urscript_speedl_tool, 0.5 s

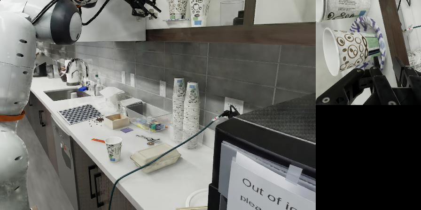R -6 -95 1095, 82 57 12, -55 82 -13, 28. Camera 626, 0 27 96, 100 0 0

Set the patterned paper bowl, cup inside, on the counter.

speedl(in_tool([0.002, 0.000, 0.039, 0.00, 0.01, 0.00]), a=5)
rq_move(173)
